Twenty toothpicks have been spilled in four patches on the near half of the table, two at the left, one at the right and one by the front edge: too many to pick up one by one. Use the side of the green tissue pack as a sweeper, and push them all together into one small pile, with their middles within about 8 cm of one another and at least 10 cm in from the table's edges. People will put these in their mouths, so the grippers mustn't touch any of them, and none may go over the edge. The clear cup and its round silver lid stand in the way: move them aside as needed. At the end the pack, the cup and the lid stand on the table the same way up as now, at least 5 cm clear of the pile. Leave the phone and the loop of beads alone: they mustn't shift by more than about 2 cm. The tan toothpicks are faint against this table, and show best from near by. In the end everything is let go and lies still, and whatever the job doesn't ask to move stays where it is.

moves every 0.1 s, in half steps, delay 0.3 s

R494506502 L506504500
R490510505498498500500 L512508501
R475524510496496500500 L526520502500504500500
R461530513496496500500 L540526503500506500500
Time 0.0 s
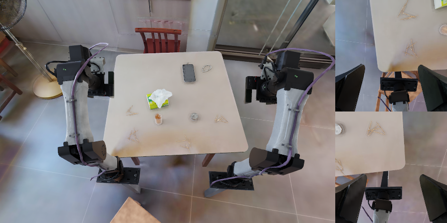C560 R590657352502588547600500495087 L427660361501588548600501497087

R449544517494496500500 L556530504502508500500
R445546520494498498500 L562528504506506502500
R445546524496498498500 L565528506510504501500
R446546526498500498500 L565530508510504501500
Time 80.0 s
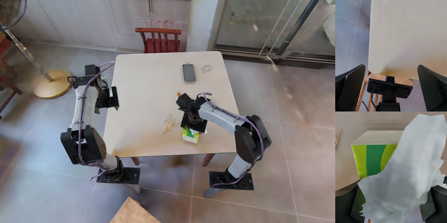C560 R527717345509597523597496476069 L423691361494595529598500520086

R435458490511444509490
R435462488509444509490
R435466486507444508490
R433470486507444508490
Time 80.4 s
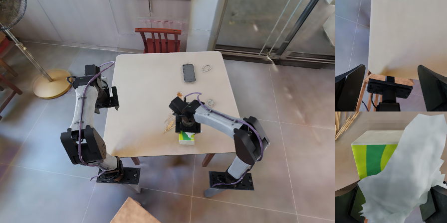C560 R519715341501597525600498503069 L423691361494595529598500520086

R431472487506444506490
R433474484506444506490
R431472485505444508490
R431474485505444508490
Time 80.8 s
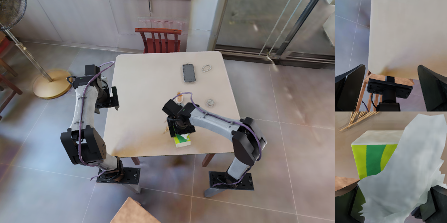C560 R511715337493597523595500530069 L423691361494595529598500520086

R431474485505442508490
R431478483505442508490
R431480481505442508490
R429482481505442510490
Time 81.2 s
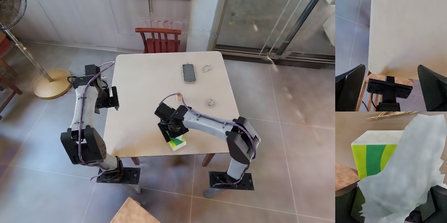C560 R502715333486597520584501554069 L423691361494595529598500520086

R429484481505442510490
R431488483505446510490
R435490484505448510490
R447502489505460510490
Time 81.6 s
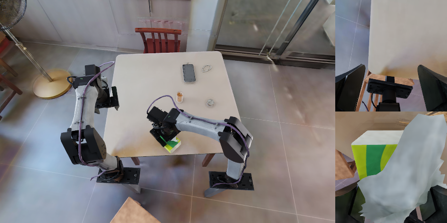C560 R495717329481597514566502575069 L423691361494595529598500520086

R460508495505472510490
R468504498505482510490
R478506497505488508490
R486510495502492506490
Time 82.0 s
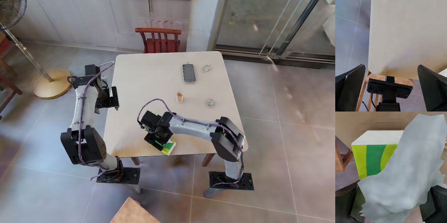C560 R489721327478597509549503587069 L423691361494595529598500520086

R491514493500494504490
R491512493
R489508493
R491506493
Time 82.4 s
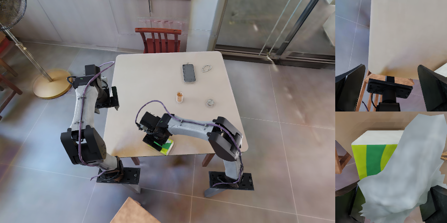C560 R487724327476597510547503588069 L423691361494595529598500520086

R491510493
R491516493
R491516493
R491514493
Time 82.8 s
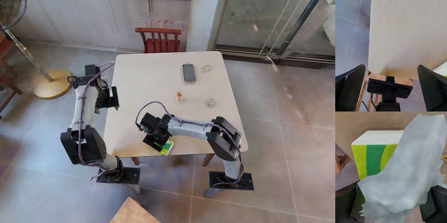C560 R487725327475596510546503589069 L423691361494595529598500520086

R491514493
R491514493
R491514493
R491514493
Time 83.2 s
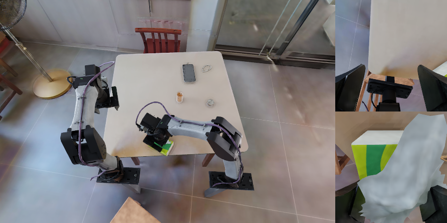C560 R487725327475596510546503589069 L423691361494595529598500520086

R491514493
R491514493
R491514493
R496512498
R500510506
R513508519500492502490
R524506530500488502490
R537506544500474502490
R552506555502462502490
R560508564508452499490
R567510570510444495490
R565512570512440493490
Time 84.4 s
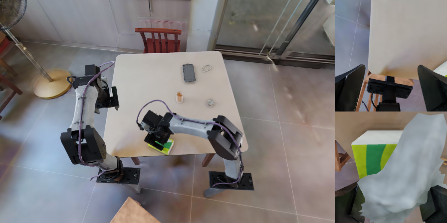C560 R489725330471596503538509592070 L423691361494595529598500520086

R565514570509436491490
R559514568507436491490
R553514569505434490490
R546514565503434490490
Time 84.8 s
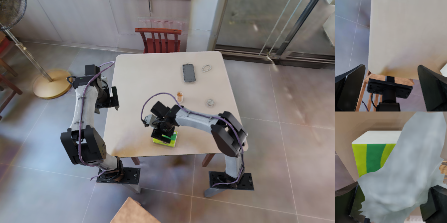C560 R496724339467594498515507599070 L423691361494595529598500520086

R540514561501434492490
R533514548500444494490
R526512534498454494490
R521512515496468494490
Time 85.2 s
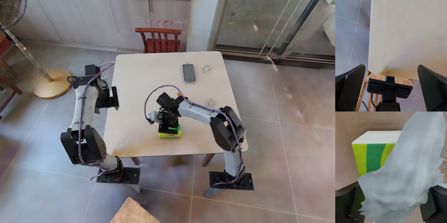C560 R501724351470595493487504599070 L423691361494595529598500520086

R516510503496480494490
R517496489496488496490
R519484479498494496490
R525468458496496496490
